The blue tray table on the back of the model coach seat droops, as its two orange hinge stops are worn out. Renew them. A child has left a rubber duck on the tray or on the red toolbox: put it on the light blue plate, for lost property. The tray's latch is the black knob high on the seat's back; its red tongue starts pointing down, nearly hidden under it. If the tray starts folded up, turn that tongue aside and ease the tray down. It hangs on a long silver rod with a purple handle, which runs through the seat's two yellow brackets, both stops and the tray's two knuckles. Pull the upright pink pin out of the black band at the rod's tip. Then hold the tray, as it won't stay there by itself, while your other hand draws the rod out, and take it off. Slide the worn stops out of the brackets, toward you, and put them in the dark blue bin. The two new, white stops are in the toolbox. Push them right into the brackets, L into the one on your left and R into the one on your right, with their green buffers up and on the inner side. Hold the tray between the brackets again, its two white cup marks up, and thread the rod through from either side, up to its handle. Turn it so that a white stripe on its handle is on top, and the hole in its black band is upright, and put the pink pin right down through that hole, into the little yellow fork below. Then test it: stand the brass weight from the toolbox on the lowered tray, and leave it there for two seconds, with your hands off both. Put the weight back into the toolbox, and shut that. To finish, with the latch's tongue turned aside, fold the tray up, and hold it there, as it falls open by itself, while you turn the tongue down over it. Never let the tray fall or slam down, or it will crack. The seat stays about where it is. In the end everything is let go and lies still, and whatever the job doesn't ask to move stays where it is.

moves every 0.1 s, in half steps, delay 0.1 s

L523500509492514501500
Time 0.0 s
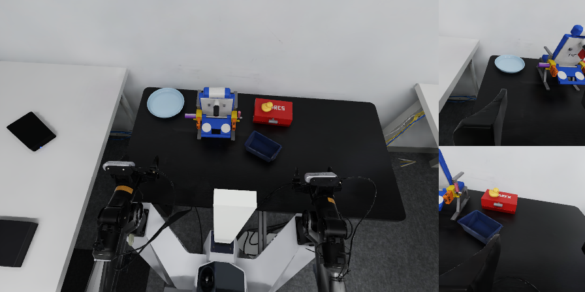C562 R585692329507534594599487497099 L440689337511532594599491491100

L546500517486526502500
L570498526483538506500
L581486531489542507500
L587484534493540505500
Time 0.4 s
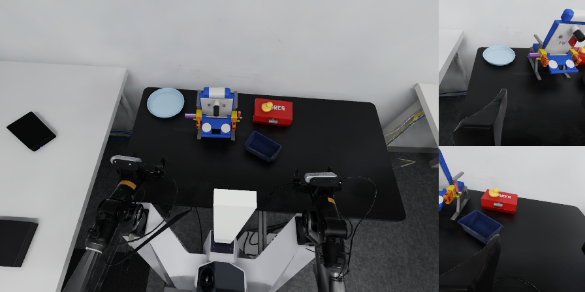C562 R585692329507534594599487497099 L447692339524543587597492477100

L589484536498538504500
L575486532500530504500
L575486532504526502495
L581486533506526501495
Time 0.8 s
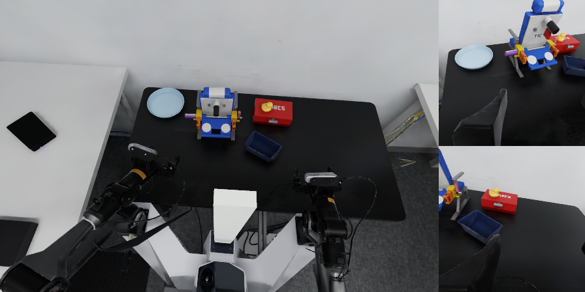C562 R585692329507534594599487497099 L460692343539548578591494458099

L587488536508526501500
L589486536510524497500
L591486536513522495500
L591488536515520494500
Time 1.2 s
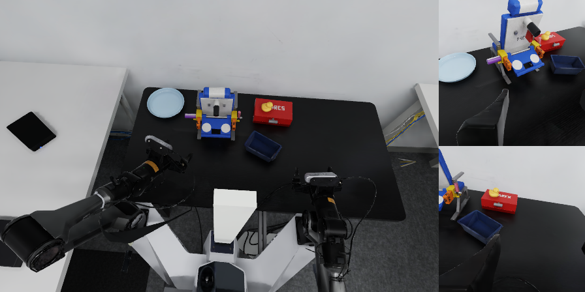C562 R585692329507534594599487497099 L473692347549548573584496446096

L593488536515516492500
L593488536513516491500
L591490536513514491500
L588490538513512491500
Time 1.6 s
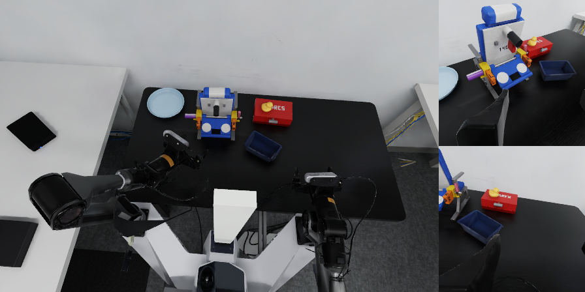C562 R585692329507534594599487497099 L487693353557544570578498438096

L591492536513512491500
L589494536511512491500
L589496536511510491500
L589496536509508493500
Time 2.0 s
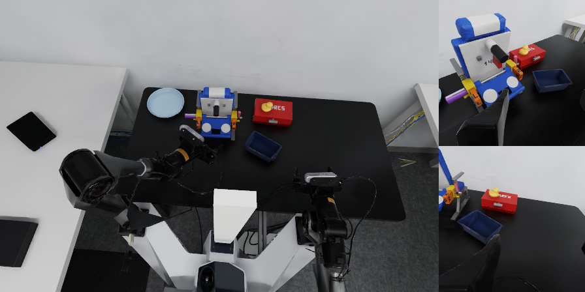C562 R585692329507534594599487497099 L500693359562539568574499433096

L589496534509508493500
L589498534507506493495
L587502536507504495495
L585504535504504496500
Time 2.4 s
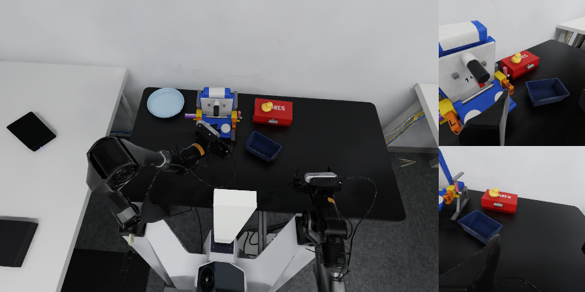C562 R585692329507534594599487497099 L514694364566535566571499430092

L582504537
L582508539
L580512539
L578516541
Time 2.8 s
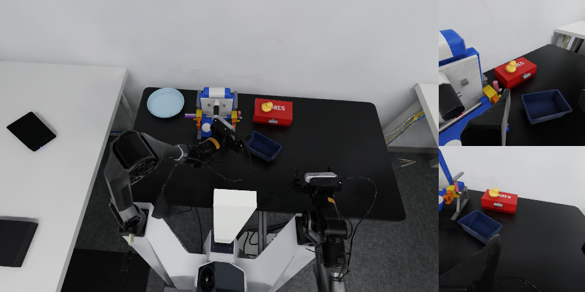C562 R585692329507534594599487497099 L527695371568532566570499429091

L578516545500500500500
L574516544
L569516552500496500500
L564518557500494500500
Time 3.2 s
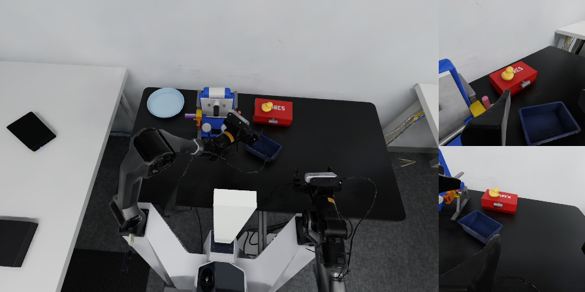C562 R585692329507534594599487497099 L539697379568532566570500429091

L560518561500492500500
L555520566498490500500
L549520570498488500500
L542520573498488500500
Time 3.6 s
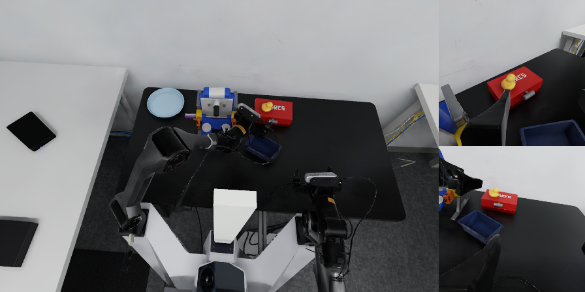C562 R585692329507534594599487497099 L549700389565532569573499432091

L536520576500486500500
L528520577500484500500
L522520575500484500500
L514516558498488500500
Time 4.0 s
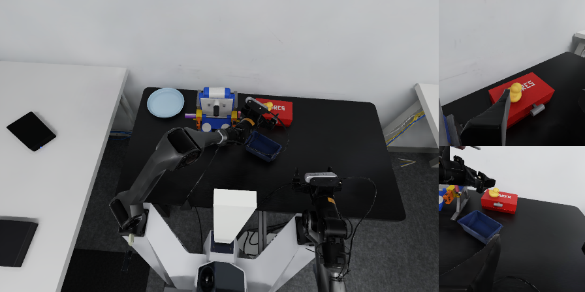C562 R585692329507534594599487497099 L556704401560531574578499437091

L511514547498490500500
L510510539498492500500
L510508535500494502500
L509508531500494500500
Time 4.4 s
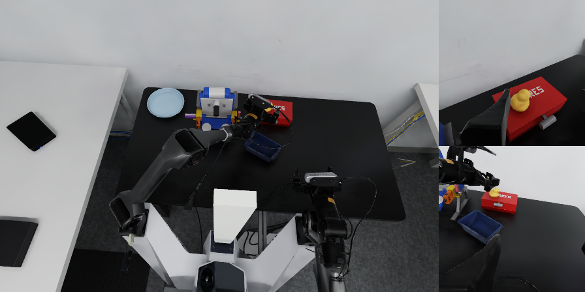C562 R585692329507534594599487497099 L558706408556532577581499442091

L507506527
L506506523498496500500
L504506521
L504504521498496500500
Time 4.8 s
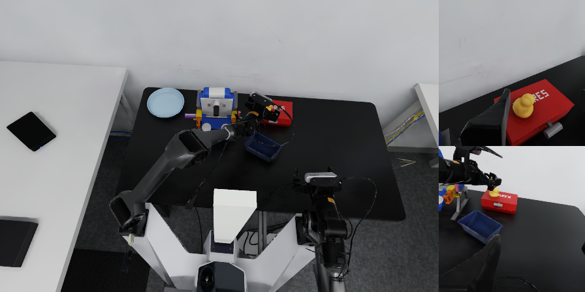C562 R585692329507534594599487497099 L560707412554532578583499444091

L504504521
L504502517
L503502510
L501502506
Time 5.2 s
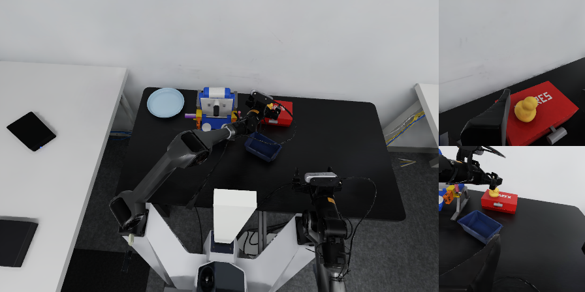C562 R585692329507534594599487497099 L560708414552532579584499445091

hold
hold
hold
hold
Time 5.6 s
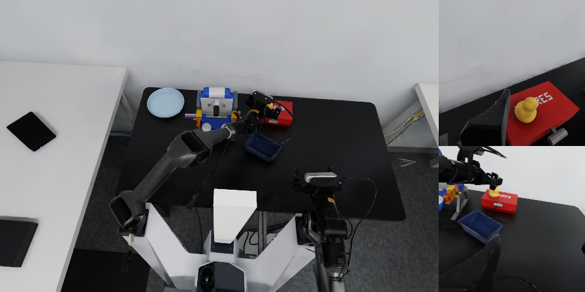C562 R585692329507534594599487497099 L560708415552532579583499445091

hold
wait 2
L503524510502500500493
L506548523502502500493
L505572531500504500492
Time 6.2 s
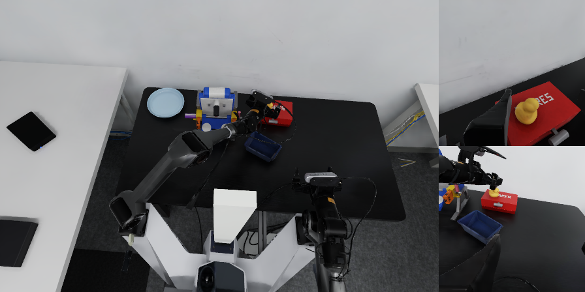C562 R585692329507534594599487497099 L561709416553532579583499445087

L504582535500504500495
L503558525
L506540517
L508530515
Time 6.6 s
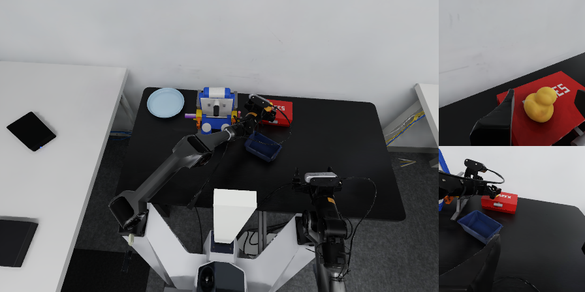C562 R585692329507534594599487497099 L561722421553533578583499444081

L510528515502502498495
L508534517500502500495
L505526513
L501514506
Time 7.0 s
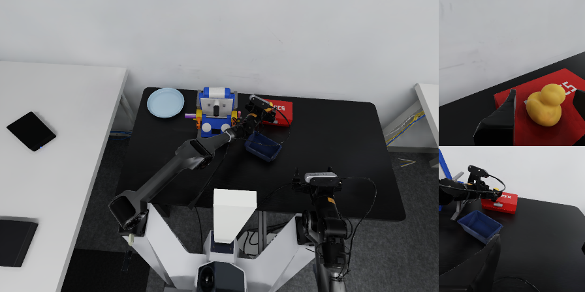C562 R585692329507534594599487497099 L563727423555531578582499443077

L500502502500500500460
L502496500500500500460
L502496500500500498460
L502496498502500500477
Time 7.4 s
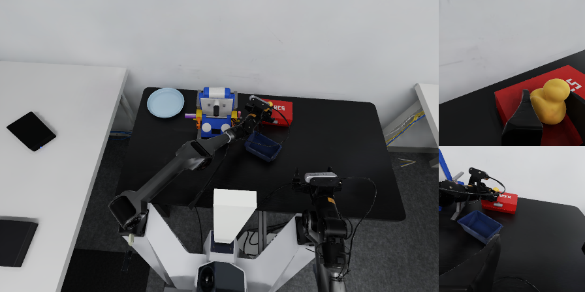C562 R585692329507534594599487497099 L563729424554532578582499443045

L500498498500500500478
L500498498500500500478
hold
L499478490
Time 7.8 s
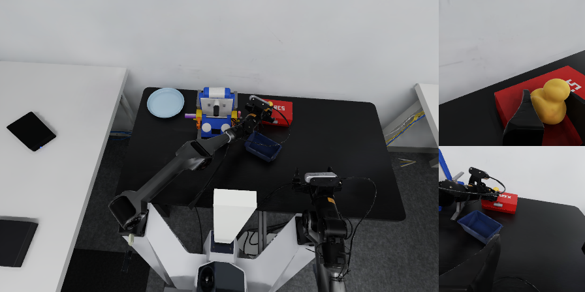C562 R585692329507534594599487497099 L563729424555532577582499443044

L500454484
L499428474
L499406470
L502404466506498497490
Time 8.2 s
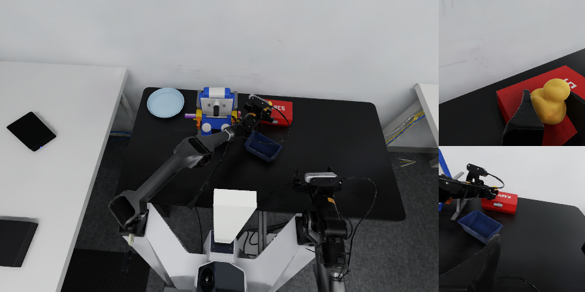C562 R585692329507534594599487497099 L561724422554535577582499443044

L504410464504500496490
L505442474
L504468486
L503486494
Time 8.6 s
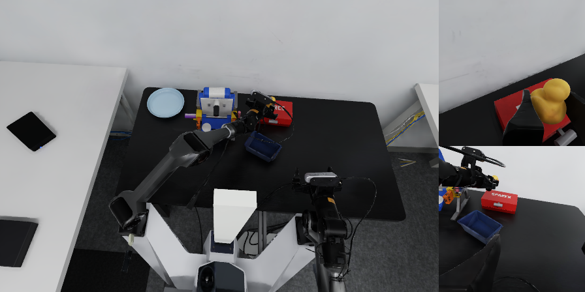C562 R585692329507534594599487497099 L561712417555533577582499442044

L500492496
L502490496
L502490496
L502488498
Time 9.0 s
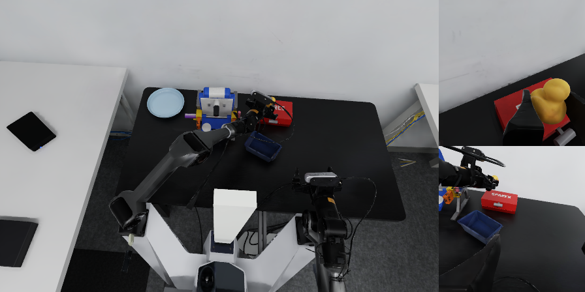C562 R585692329507534594599487497099 L561712417554533577582499443044

L502490498
L500494498
hold
hold
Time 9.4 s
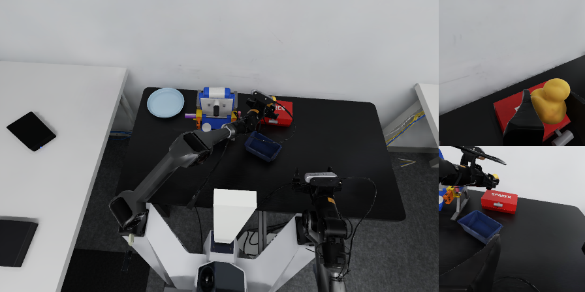C562 R585692329507534594599487497099 L562711417554532578582499443044

hold
hold
L491494473500504500490
L482486444500508500490
L486484446502510498490
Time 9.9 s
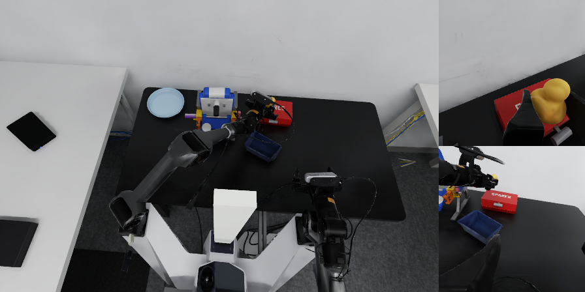C562 R585692329507534594599487497099 L560711414554533577582499443044

L487478438504512498490
L483476434504514498490
L478476425502514500490
L474474423502514500490
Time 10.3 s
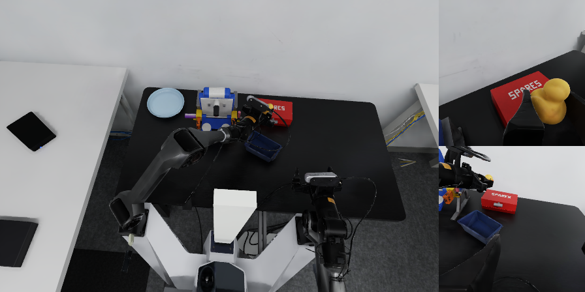C562 R585692329507534594599487497099 L557708404559533574578499438044

L470476424502514500490
L468478426502514500490
L459480431502512500490
L453482434502510500490
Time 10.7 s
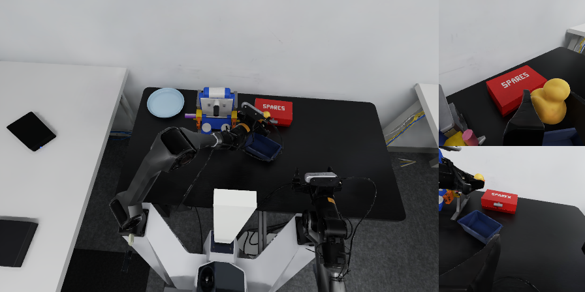C562 R585692329507534594599487497099 L551704391564533569574499432044

L450484438502508500490
L442486445500506500490
L435488449
L433490454500504502490
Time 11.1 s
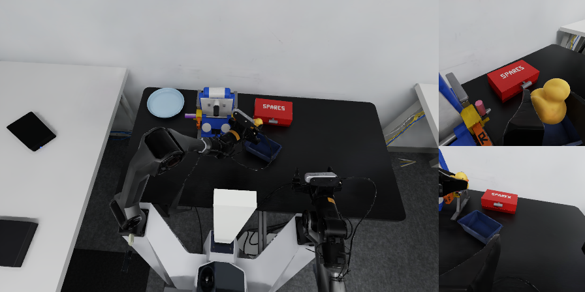C562 R585692329507534594599487497099 L542701380566534567571499430044

L428492462
L423494465
L421496471500498502490
L416498477500496502490
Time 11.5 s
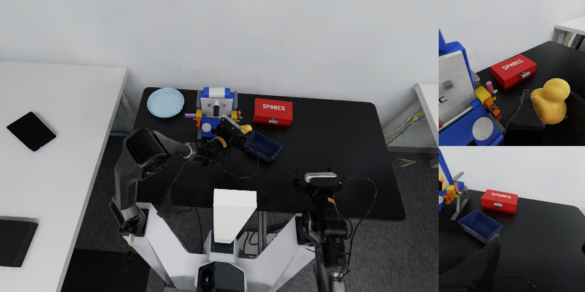C562 R585692329507534594599487497099 L530699372567535565570499428044

L414500480500494502490
L415502485500494502490
L415504491498490502490
L412506496498488502490
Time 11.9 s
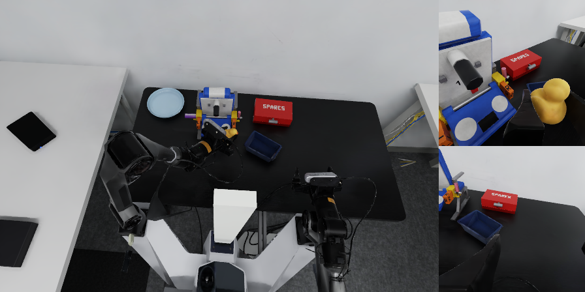C562 R585692329507534594599487497099 L516699368565536567572499431044

L411508500498486502490
L413512509500484502490
L412514514500482502490
L414514517500482502490
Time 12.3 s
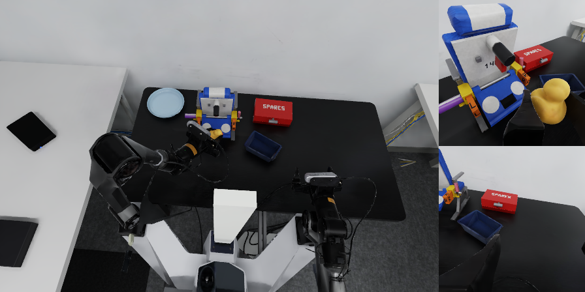C562 R585692329507534594599487497099 L502700368559538572578499437044

L413516523498480502490
L415518527498478502490
L416520529498478502490
L418522533500478502490
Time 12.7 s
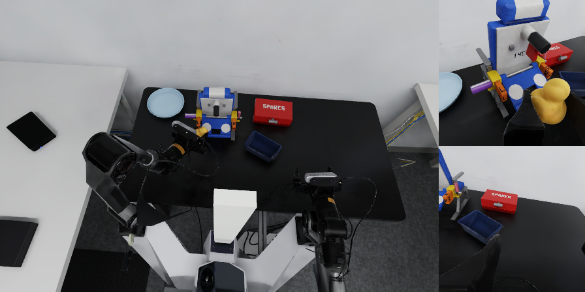C562 R585692329507534594599487497099 L487702371549539578585499447044

L419524537498478502490
L423530540498478502490
L427534544496478502490
L428536548496480502490
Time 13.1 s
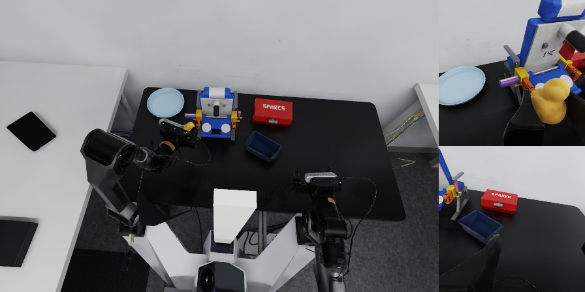C562 R585692329507534594599487497099 L474704378539538584591499459044

L432534553498480502490
L437530562498482502490
L440530566500484502490
L442532566500484502490
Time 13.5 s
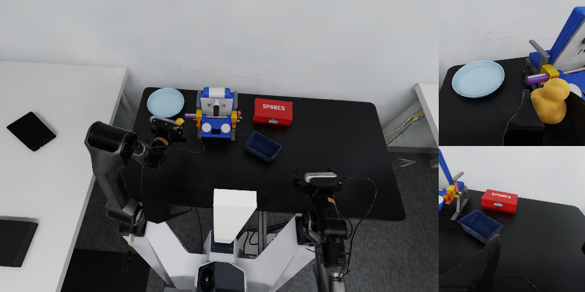C562 R585692329507534594599487497099 L463708386528539587595499470044

L446536569498486500490
L448538571498488500490
L452538571498490500490
L456540574496492502490
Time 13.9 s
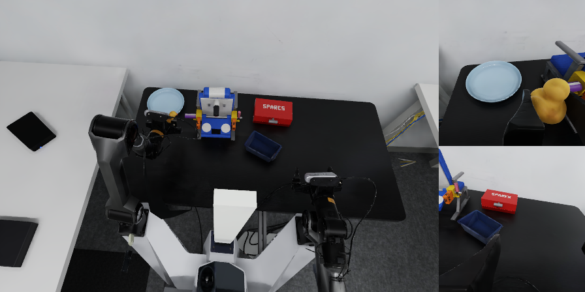C562 R585692329507534594599487497099 L455712397521539590597499477044

L459542576496492502490
L462544574494492501490
L462546574494492501490
L462548574494494501490
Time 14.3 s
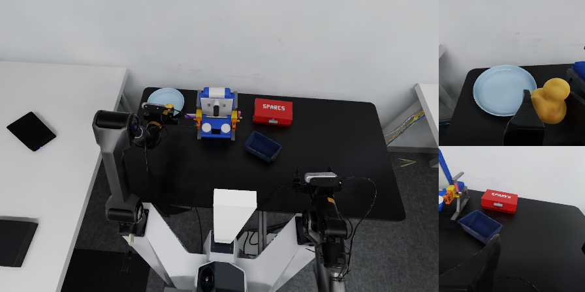C562 R585692329507534594599487497099 L449716410517538591598499482044

L462546572494494501490
L460548574494494501490
L462546570494494501490
L465544563494494501490
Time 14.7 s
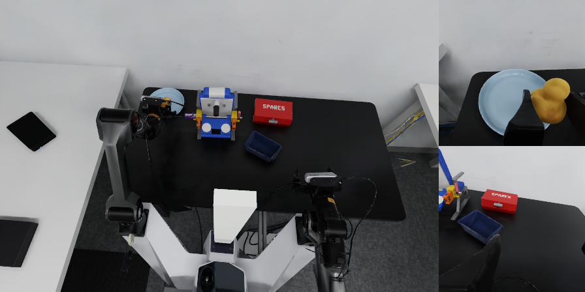C562 R585692329507534594599487497099 L444721422514538591599499485044

L471540547494494501490
L478542534496496502490
L483544526
L486544521
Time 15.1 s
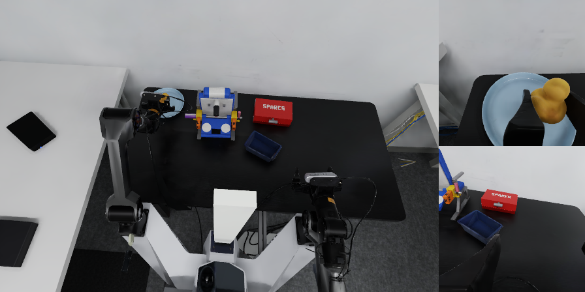C562 R585692329507534594599487497099 L441725430512538592599499487044

L486540517
L486536515
L487532513
L489532513
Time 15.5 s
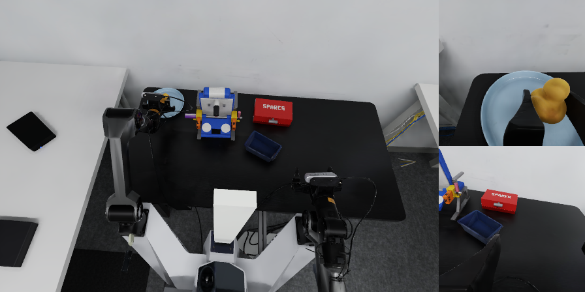C562 R585692329507534594599487497099 L440729433511538592599499488044

L489532511
L489532509494498501490
L487528505494498501490
L488522503
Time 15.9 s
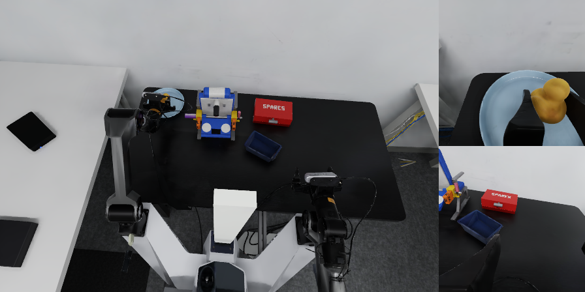C562 R585692329507534594599487497099 L440731435511538592599500488044

L490520501
L490518501
L490518501
L490520499
L490516499
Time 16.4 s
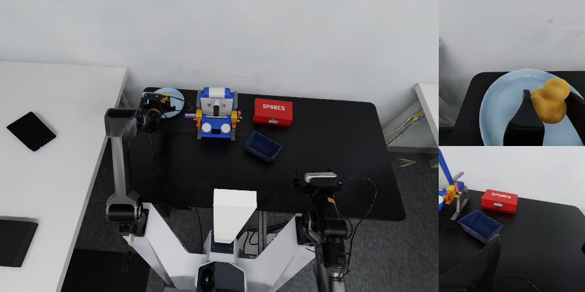C562 R585692329507534594599487497099 L440732435511539591599500488043

L494510499
L498504500
hold
hold
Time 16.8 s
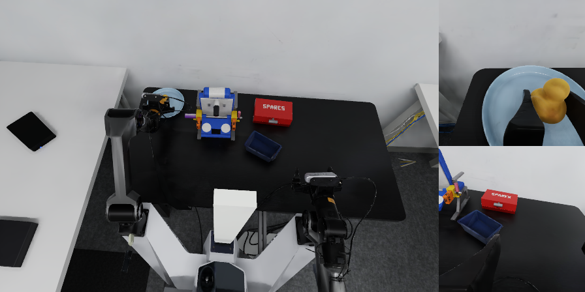C562 R585692329507534594599487497099 L439734435510541591599500489043

R498502504485500504500 L506512505
R493504507469500511500 L511526509502502500490
R491500513460500516500 L511538511
R488496519462502518500 L513542511
R483502524461504522500 L509524509
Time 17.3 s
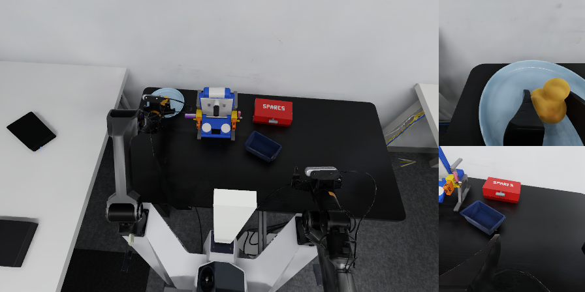C562 R585693329506549587600491498099 L439740436510542590599499489043

R481504526461506526500 L510504505
R477504530463508528493 L510492505506500501525
R472504533464510530493 L510488505506500501525
R470506535466514531493 L510488503506500501518
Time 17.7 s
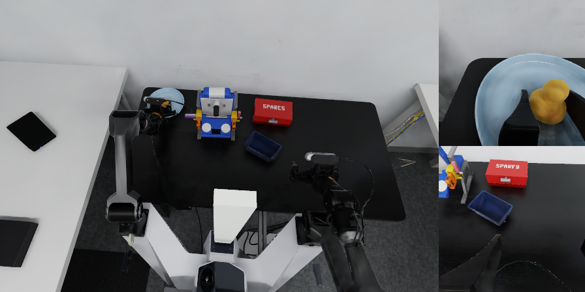C562 R582693333500567574600504496095 L439742436510542590599499489057

R470506537466516533500 L510492501
R469506541468518533495 L508494501
R467506541468520531500 L504498500
R467506543470522531495
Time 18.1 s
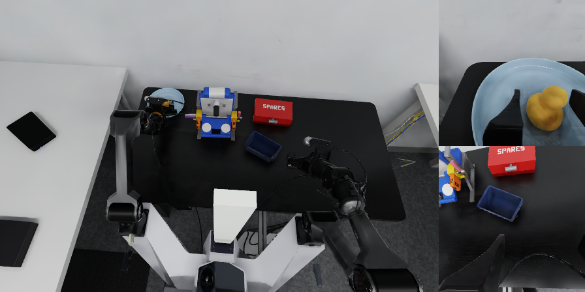C562 R577694339493579560597520485089 L440741437510540591599500489067

R467508543470524531500
R467508543472524531495 L496476481
R465506540475524529500 L492452465
R473504529481520522500 L492448465
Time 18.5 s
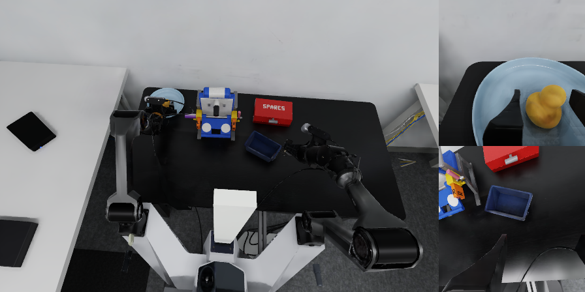C562 R572696347486587548590531468083 L440740435510541591599500489067

R475504527484518518500 L498434464
R477506528484518518500 L505428458
R477506530482518520500 L509428455500502500500
R474504531481520522492 L515426455496498496494
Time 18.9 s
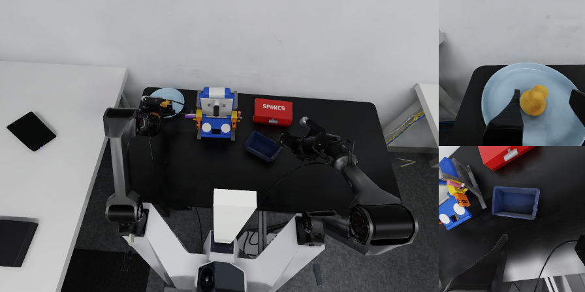C562 R569697351482589542581537455082 L440731429510540591599500489067

R470504533481522524492 L525426452493496493494
R473504529484520520500 L525442456491496491500
R472506535481522522500 L524460460482490482500
R467506541477526524500 L522472464475484473500
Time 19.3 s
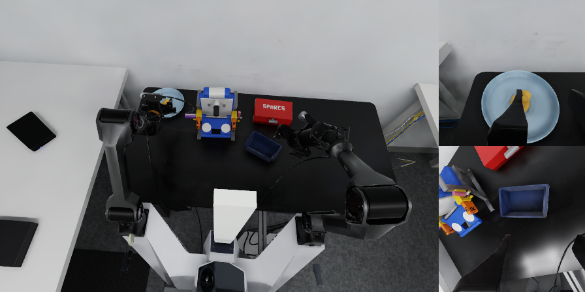C562 R565698357476590536571541443075 L444719422510541591599497490062

R463506544475528527493 L522484468469480468495
R461506546475530529493 L521490472467478466495
R459508546475530529492 L519498476468476464500
R459506546475530529495 L518496480468476464500
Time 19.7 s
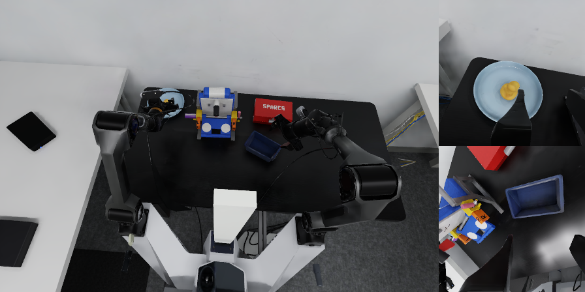C562 R560699365469590529554542428068 L448716418509552585598481502057

R459506546475532529494 L518492484470476464500
R459506546474530531500 L518490484472476465500
R457506546474530531494 L518490484472476465495
R457506546472530531500 L520490484472476465495
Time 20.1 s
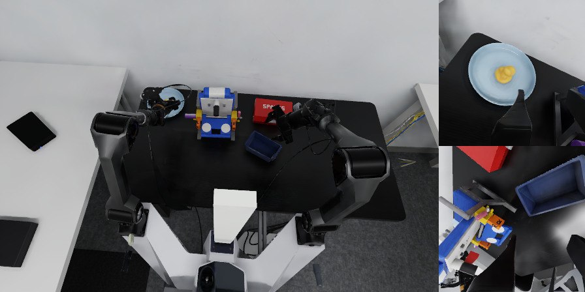C562 R554700373460588525533539414061 L450716415508564576592466519056

R459504548473530529494 L520490484472476465500
R459504548473528529500 L520490484472476465500
R457504548472528531494 L518490484472474465500
R457504548472526531495 L516488484471474467500
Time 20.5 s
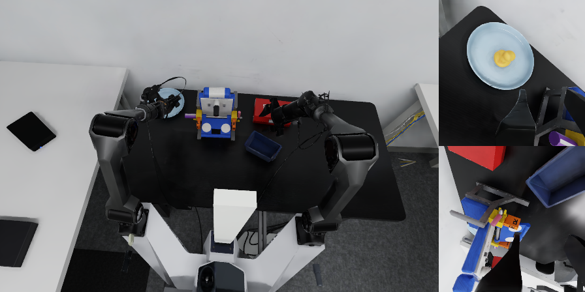C562 R548701382450584521512531406054 L453715413511573568581454537053

R455504547472526533494 L516488484469474466500
R455504547470526533495 L514490483469476468500
R454504549470526533494 L516490482471478471494
R454504549470524533495 L516490482469476468494
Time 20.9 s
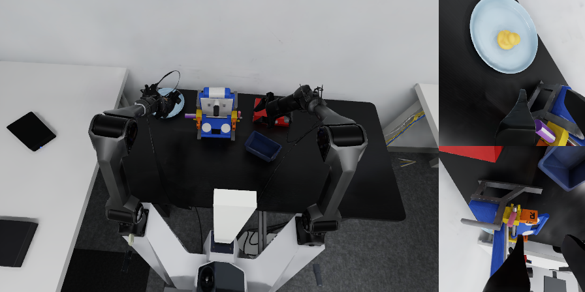C562 R542702390440578518493517402046 L457714411516580557565448555052

R447514546475520529495 L514490481469474468500
R441524542479516524500 L512492483467476468500
R455520525486510517500 L505496487476482477500
R473510511491504509500 L506500485474482477500
